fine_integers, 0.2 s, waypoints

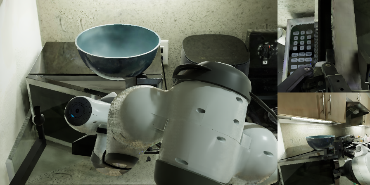R 334 269 206, 73 -20 -65, 26 97 0, 33. Camera -675 237 928, 86 -5 -51, -5 -100 0
33413,26932,20600,2942,22664,-1405,3265

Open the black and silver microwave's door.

32653,27190,21303,3202,23096,-1344,5206
